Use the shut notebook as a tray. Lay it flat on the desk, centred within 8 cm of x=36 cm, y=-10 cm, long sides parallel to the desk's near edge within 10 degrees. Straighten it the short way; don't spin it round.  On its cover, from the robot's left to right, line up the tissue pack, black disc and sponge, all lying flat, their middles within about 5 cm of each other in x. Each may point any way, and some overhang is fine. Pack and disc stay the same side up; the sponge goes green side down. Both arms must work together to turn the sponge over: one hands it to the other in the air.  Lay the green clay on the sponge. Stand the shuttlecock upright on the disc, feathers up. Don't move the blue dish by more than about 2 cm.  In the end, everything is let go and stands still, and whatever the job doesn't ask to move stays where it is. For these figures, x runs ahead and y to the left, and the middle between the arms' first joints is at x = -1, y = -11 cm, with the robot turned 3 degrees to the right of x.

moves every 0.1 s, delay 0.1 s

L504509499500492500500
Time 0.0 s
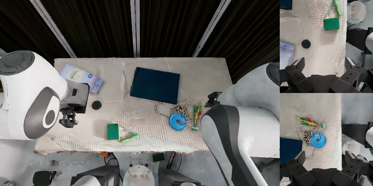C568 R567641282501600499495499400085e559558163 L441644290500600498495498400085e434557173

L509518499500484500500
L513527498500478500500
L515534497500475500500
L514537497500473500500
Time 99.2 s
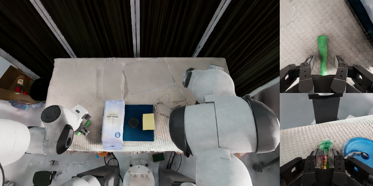C568 R581713288482567428403500524027e545585265 L422715285500600500579500439043e425555234

R501500500500500499474 L500501504500500500460
R501500500499500499483 L501501503499500500466
R501500500499500499492 L500501501499500500475
R501500500499500499494 L500501500499500500484
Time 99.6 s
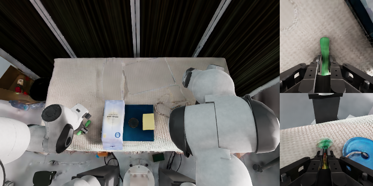C568 R581713289482567428403500524007e545585265 L422715286500600501579500439016e425555235

R501500500499500499494 L500501500499500500485
R501500499499500499494 L500501500499500500485
L500501500499500500485
hold
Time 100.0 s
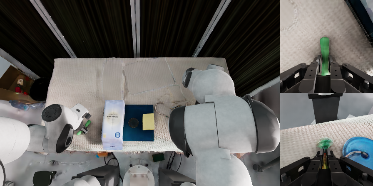C568 R581713289482567428403500524007e545585265 L422715286500600501579500439016e425555235

hold
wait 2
R500484502502496500494 L514483501500495500490
R499468505505492501494 L529464502500491500490
R496465508508488502494 L537453502500490500490e573483435
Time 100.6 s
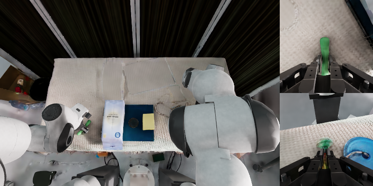C568 R582712289484567428403501523007e544584264 L423715287501600500581499441016e427554233

R493466508510486504494 L536444499500491502490e579484418
R491473505511486505494 L533438496501491503490e578488406
R493483499509489505494 L520449495502495505490
R495488498510489505494 L516457494503495505490
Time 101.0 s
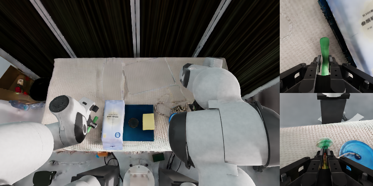C568 R581703294494573432400500509007e543577258 L438702289504600498587496451016e442551220

R497490498510488505494 L517466493502493504490
R497490500511486505494 L524470492501490503490
R496491499509489505494 L518478493501492503490
R494490499509488505494 L523483495502492503490
